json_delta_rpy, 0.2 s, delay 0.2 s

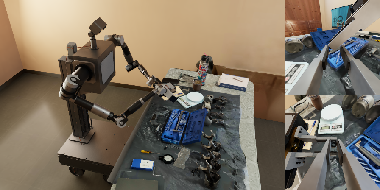R 643 146 130, 39 60 -70, 73 -66 -17, 11. L 639 153 112, 72 -67 -17, -68 -73 0, 23. Base. Head 0 43. Camera 857 -1541 1304, -22 79 -56, 96 27 0

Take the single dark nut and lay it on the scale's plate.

{"right": {"grip": 0.08}, "left": {"grip": 0.06}}
